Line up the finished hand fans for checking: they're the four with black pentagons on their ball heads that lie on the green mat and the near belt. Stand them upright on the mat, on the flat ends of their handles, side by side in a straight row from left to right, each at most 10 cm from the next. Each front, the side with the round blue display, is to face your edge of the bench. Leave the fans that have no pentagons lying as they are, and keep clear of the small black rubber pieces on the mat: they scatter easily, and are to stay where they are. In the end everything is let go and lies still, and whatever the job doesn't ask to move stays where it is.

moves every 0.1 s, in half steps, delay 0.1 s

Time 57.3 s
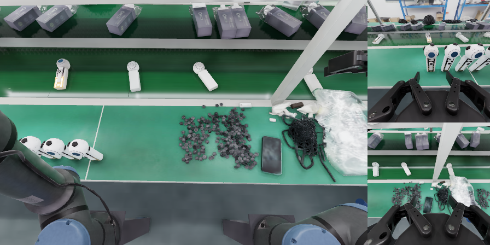C564 R592587324502589546600499498088 L341653278502557582600500498074

done
